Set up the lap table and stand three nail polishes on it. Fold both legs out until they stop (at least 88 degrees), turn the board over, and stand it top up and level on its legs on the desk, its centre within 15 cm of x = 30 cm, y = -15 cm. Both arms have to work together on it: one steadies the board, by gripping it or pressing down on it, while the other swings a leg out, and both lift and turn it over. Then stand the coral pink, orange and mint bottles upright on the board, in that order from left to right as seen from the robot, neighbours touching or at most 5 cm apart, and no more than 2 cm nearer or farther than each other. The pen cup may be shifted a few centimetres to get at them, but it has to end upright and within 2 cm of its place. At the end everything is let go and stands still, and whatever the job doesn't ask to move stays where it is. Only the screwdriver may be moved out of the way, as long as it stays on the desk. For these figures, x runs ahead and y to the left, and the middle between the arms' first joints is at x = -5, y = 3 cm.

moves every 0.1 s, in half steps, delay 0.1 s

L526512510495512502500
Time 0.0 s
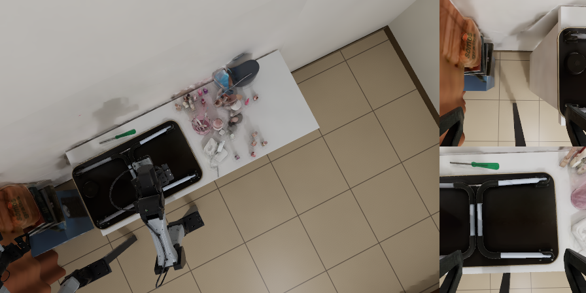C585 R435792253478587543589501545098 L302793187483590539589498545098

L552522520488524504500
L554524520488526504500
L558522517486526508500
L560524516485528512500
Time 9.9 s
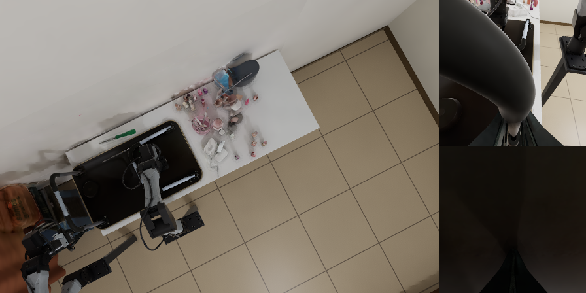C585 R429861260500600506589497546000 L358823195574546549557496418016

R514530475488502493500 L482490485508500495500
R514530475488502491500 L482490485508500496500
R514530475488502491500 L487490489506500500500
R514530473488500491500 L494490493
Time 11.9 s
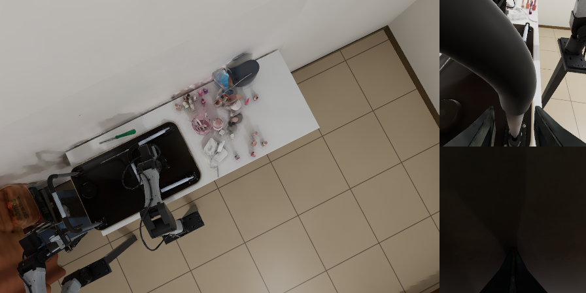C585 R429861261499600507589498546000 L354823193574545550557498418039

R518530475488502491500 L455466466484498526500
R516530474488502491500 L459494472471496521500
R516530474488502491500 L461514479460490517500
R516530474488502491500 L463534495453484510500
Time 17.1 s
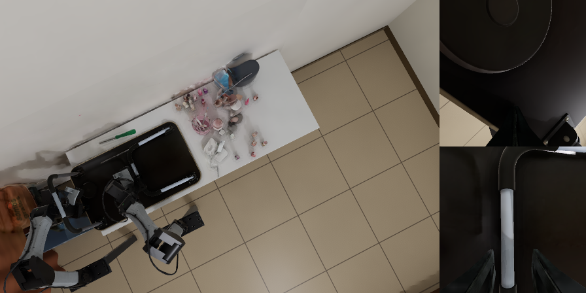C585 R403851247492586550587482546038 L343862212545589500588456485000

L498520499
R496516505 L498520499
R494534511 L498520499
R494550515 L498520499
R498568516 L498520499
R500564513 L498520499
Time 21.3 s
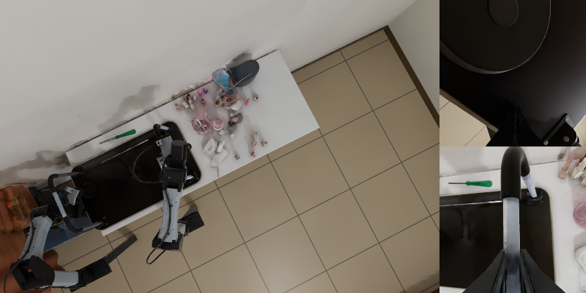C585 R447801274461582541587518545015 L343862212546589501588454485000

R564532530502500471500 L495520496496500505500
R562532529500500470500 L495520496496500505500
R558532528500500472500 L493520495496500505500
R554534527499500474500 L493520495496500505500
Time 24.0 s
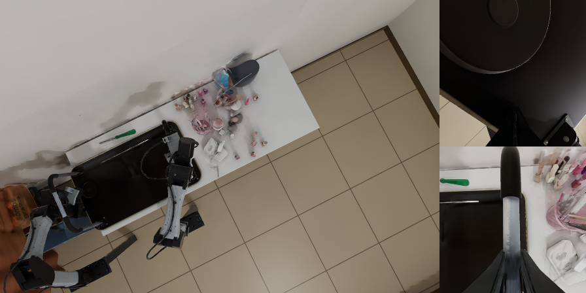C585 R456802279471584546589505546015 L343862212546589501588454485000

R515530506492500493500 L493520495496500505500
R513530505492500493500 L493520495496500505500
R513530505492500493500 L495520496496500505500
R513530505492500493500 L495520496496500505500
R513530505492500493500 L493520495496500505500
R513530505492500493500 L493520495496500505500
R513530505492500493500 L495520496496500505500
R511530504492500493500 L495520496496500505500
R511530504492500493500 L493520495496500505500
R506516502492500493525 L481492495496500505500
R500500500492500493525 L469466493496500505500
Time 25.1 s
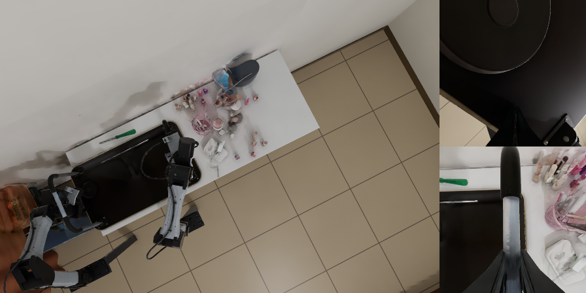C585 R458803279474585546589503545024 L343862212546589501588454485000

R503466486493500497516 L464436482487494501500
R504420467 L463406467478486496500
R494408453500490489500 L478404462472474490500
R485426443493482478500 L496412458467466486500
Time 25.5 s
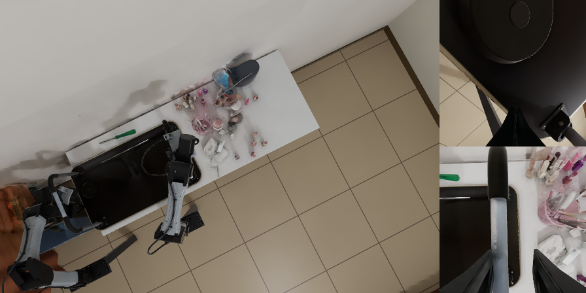C585 R460795280478586546589498545039 L337855212546589498588454493000

R472470449487476467500 L513426458464460482500
R463500461484474464500 L521432465466456481500
R463520473483474460500 L524440469469456480500
R470520484486476456500 L525446473471456481500
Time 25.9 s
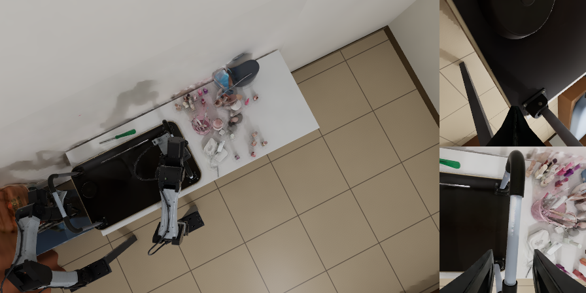C585 R455793276489591540581485557039 L338850207552585492585449517000

R474518495489476455500 L526448476473458481514
R475516497491476454500 L527448474473458481507
R476516502493476455500 L528450472471458481512
R473516503493474457500 L528452470468458482506
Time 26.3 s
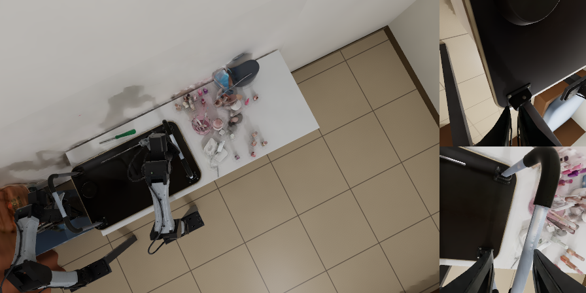C585 R449797277505594535566471569039 L341848204559580491576448538008

R472520507490474458500 L529454468466458481517
R473526509488472457500 L530456471467458479511
R474526514488472457500 L528458470467458479517
R477522515490472458500 L528456472467458479511
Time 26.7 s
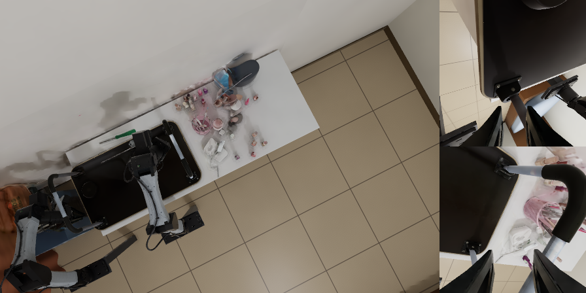C585 R443803280520593531547463580039 L344847201567574490564451559030

R482522519489472460506 L524456475465458479517
R486522520487472459506 L524454477465458479511
R488522526487470459505 L524454477463458478509
R488522526486470456500 L524456477462458477500
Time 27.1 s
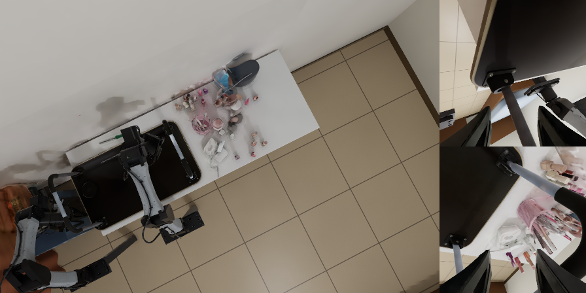C585 R440810284534590529526462589045 L347846198574567491548457577047

R490522526486470456500 L524456477462458475500
R491520529486470456500 L523458479460456475500
R493520530486470458500 L522458481460458475500
R493518531485472460500 L521458484460458475500
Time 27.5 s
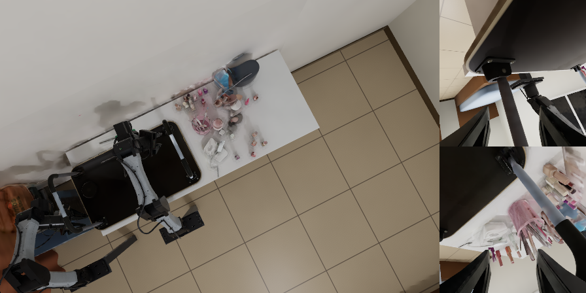C585 R437816290547583529504465594046 L349845196581559495529468590049

R491520531487472461500 L521458484458458474500
R489520530486472463500 L521458484457458473500
R490522526484474462500 L521458484456460475500
R491524529487474461500 L521458484456460475500
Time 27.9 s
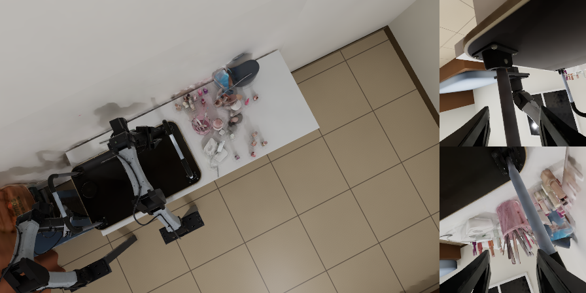C585 R435822296558576530485473595046 L351844194586551500511483598049

R496526528485474460500 L518460487467470479500
R498526523485474460500 L512460492478478485500
R502516511488480470500 L508460496489486489500
R505516510488482470500 L507462494490490492500
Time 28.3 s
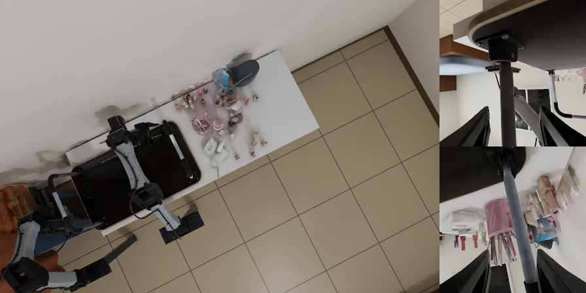C585 R434828301566567534470482594046 L353844194589546503500494600049

R507514509488482470500 L505462493492492493500
R507518511486482469500 L505464491494492493500
R505516504488486474500 L505468493496494494500
R503514503489486477500 L505476493495496496500
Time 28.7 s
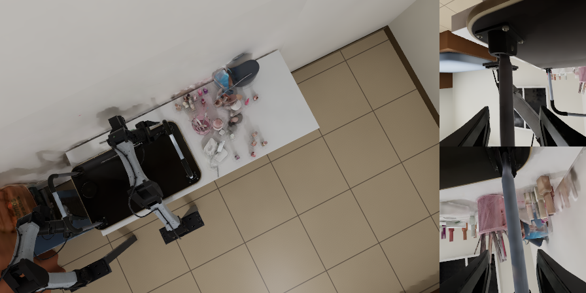C585 R436831303570561536462490592046 L353840193589545505497495600049

R501510503491488479500 L504488495495498496500
R501508503491486479500 L501496496
R502506505491486479500
R503510503489486477500
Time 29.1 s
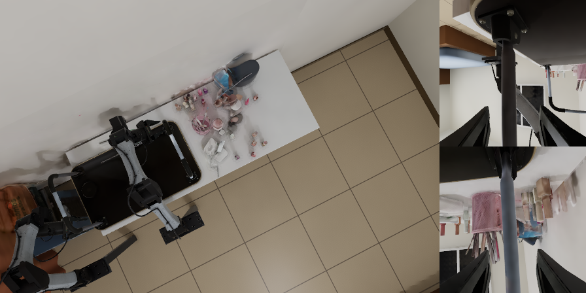C585 R436834304573557539456495590046 L354839192590543505496497600049

R501504503492490480500
R501498498495492485500
R500498496495496490500
R501500492493496491500
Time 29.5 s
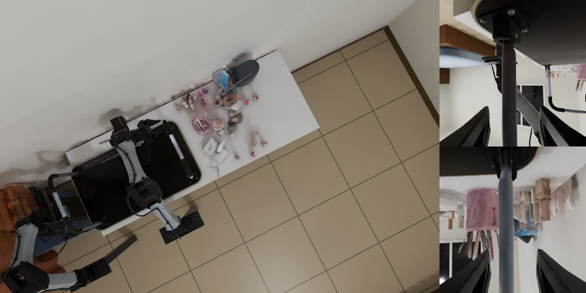C585 R436835306574553541452499588046 L354839192590543505496497600049

R499496491494498493500
R499496491494498493500
R499496491496498494500
R501498492495500496500
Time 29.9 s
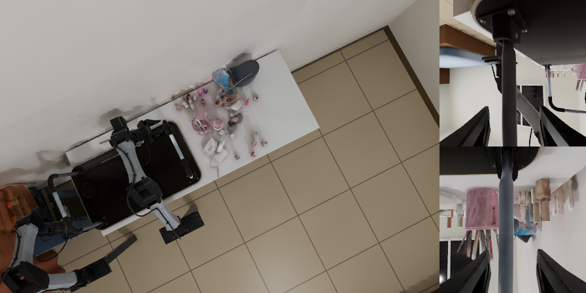C585 R436834305575552541452500587046 L353839192590543505496497600049

R502498494
R504500495
hold
R501496503
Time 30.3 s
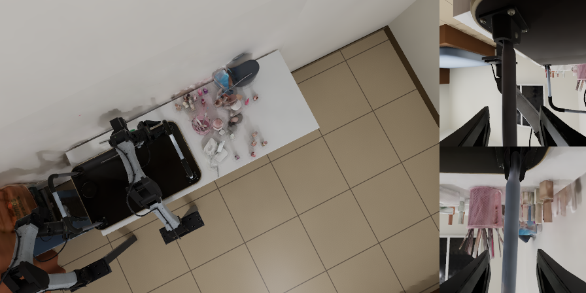C585 R436835304576552540451504587046 L353839192590543505496497600049

R501496503
R499498502
R499500502
hold
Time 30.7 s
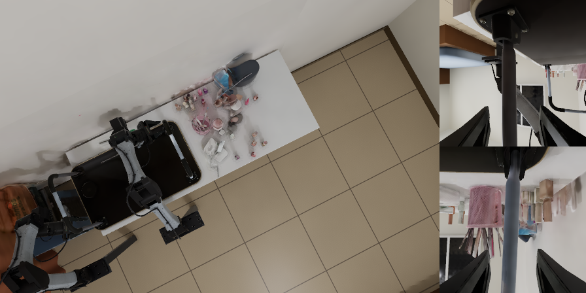C585 R436834304576552540451503587046 L353839192590543505496497600049

R513510511 L516510502500504500500
R525520518 L533520502500506500500
R536528524 L549526501500508500500
R546534526 L557528502500508500500
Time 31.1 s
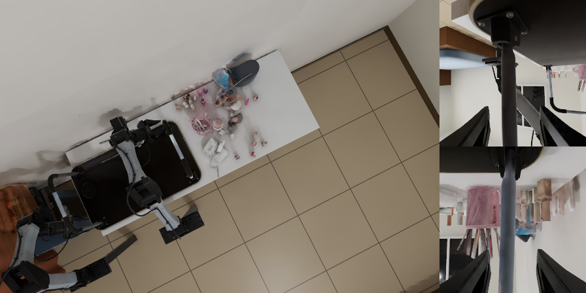C585 R438836306576552540452502588046 L357841192590544502499497600049

R540528525 L547522507500506500500
R528516523 L535516509
R511504517503494503500 L520508510
R502498511503494503500 L512502507
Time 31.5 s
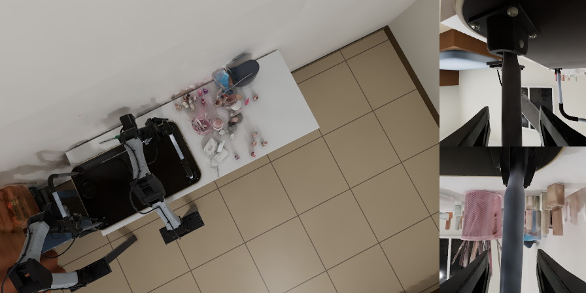C585 R444841309576552539453504588046 L362844192590544498503497600049

R498494506503494503460 L509498505501498498460
R499488504503496503460 L507496503501500498460
R499488502503498503474 L507496503501500498470
R501488496494494498485 L507496503503500499484
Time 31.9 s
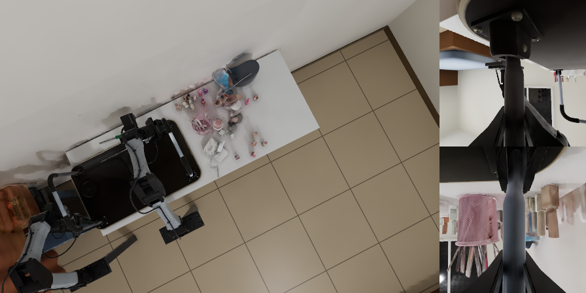C585 R444842310575551541453499588016 L362845192590544499502498600016

R502488494494494498485 L507496503503500499484
R502488494494494498485 L506496502503500499484
R503470493496496499490 L508484501504500500490
R503452491497498501490 L509474499508500501490
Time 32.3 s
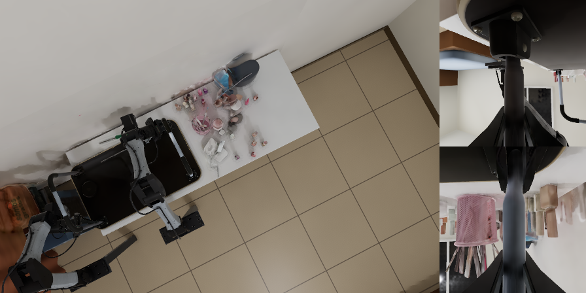C585 R444842310575552542452499587016 L363845192590544499502498600016

R506416483505498504490 L508452495514500503490
R510378478511498504490 L508430490519500505490
R515342471519498505490 L507414488523500506490
R517352478521500501490 L505426493521498501490
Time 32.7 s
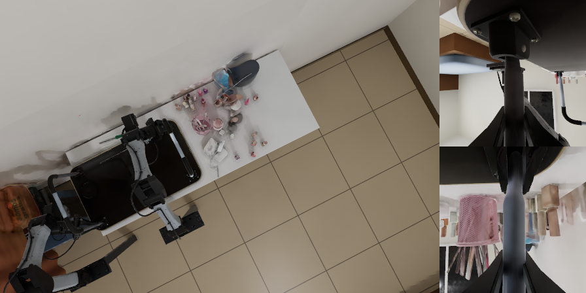C585 R444837309572556542451496587016 L364840191587549500503494600016

R519346477522500499490 L505426493523500502490
R522358476522500499490 L505432493521500501490
R522358474523502500490 L505430491523500502490
R521356478527502502490 L502432494526500503490
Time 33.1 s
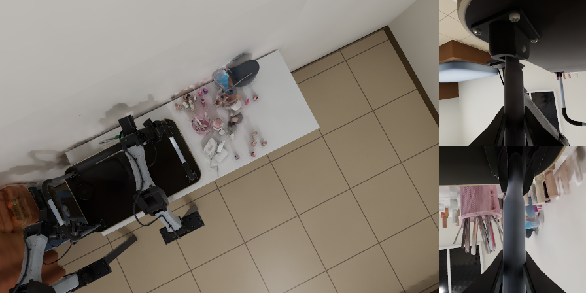C585 R445823306569556546451489587016 L364833188586552504503487599016

R520346480535502504490 L501436503534500506490
R520342482540502506490 L499440508540500508490
R518354487540502506490 L497446514540500508490
R519354490550504510490 L494456523547502511490
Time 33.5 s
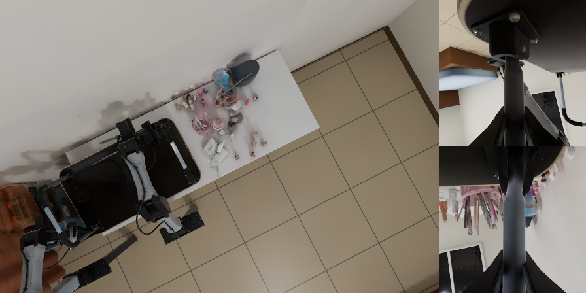C585 R446810303566555551451480585016 L365827186583555509504479598016

R517356496558506511490 L491464535555502514490
R518360498563506515490 L487474546563502519490
R514356503570508518490 L484478554569502521490
R513352505575508522490 L483478564575502522490
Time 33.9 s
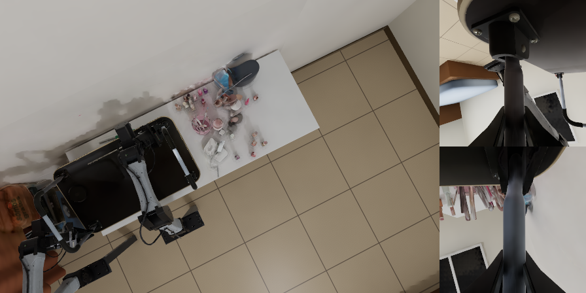C585 R448801301563551558452466581016 L365827187579559516506467594016

R515346506581510524490 L479476573579504523490
R519342505584512527490 L478474582582506526490
R522338504587512530490 L476468587586506528490
R519354507578512527490 L479462580575506522490
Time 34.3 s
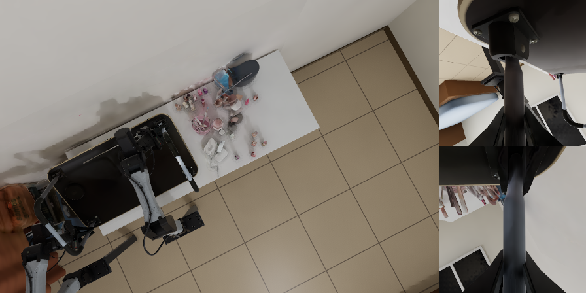C585 R449793299559546567455450574016 L363830190574562526509453588016

R520354503581512528490 L478460583579508523490
R521352501586514532490 L475458589584508527490
R526348495593514537490 L473460595591508532490
R524350498586514534490 L476448587584508527490
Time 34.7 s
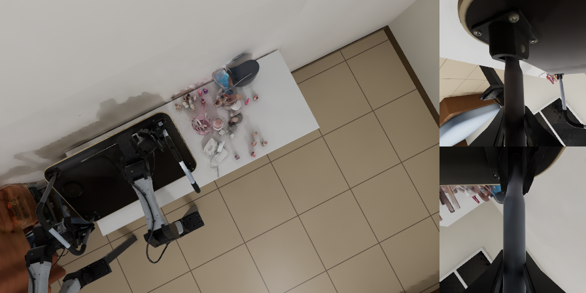C585 R450789297556540572458439567016 L362834194570563534513443581016

R519356505578514531490 L478438583576510524490
R520348503585514536490 L475434591582510526490
R526350495594514541490 L472442598591510532490
R526354493590514538490 L477440592587510530490
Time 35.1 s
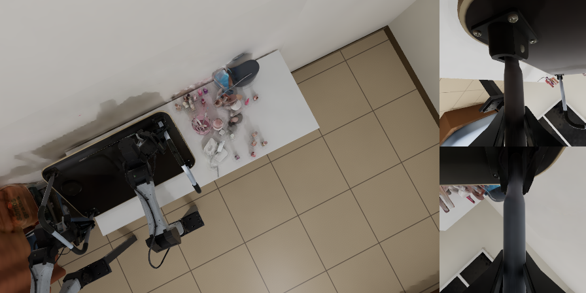C585 R451787296555536576460431561016 L361837197566563540516436575016

R525354496583514535490 L479428586580510526490
R518352504577514533490 L479416580574510523490
R514354507574514532490 L478414577571510522490
R522350498584514538490 L476420587581512528490
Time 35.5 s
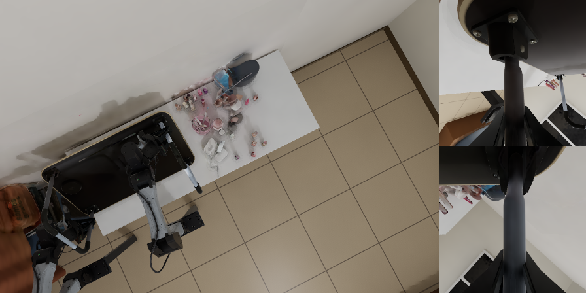C585 R452786295554533577462427557016 L360839199565563543518433572016

R523350496584514538490 L477420585581512528490
R520356497580514536490 L480422582578512525490
R526366493586514538490 L478430588583512529490
R530378488592514545490 L475442595590512533490
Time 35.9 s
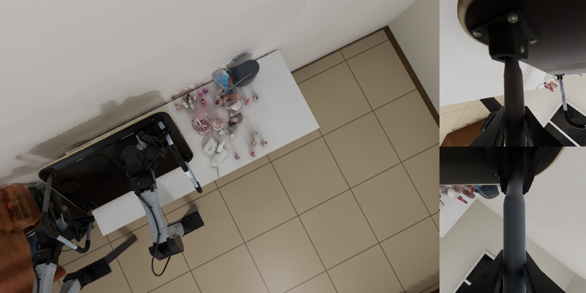C585 R453781294553528580466421550016 L359838202562561549521427565016

R537384482601514550490 L471448607596512540490
R542378479608514555490 L469444619604514543490
R544374478613512557490 L465438634610514547490
R535366485606512552490 L468424620602514542490
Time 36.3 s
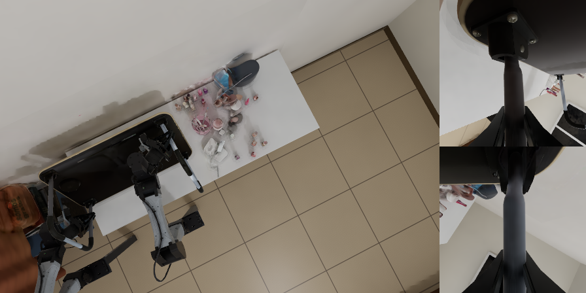C585 R457785290552521583473412540016 L357845207558559556527421555016

R527358491596510546490 L474408604593512537490
R519350494587510541490 L480398589584512531490
R519352494583510540490 L483396579579514529490
R530366483590510544490 L481410591587514535490
